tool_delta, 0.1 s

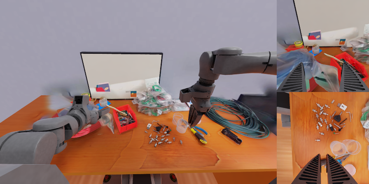R 289 445 433, 0 100 0, -1 0 100, 18. L -227 404 491, 0 48 88, 100 -1 0, 119. Base. Camera 575, 0 50 86, 100 -1 0

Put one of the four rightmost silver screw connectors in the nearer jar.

R505500503500500496501 L500500500500500500500 B500500500
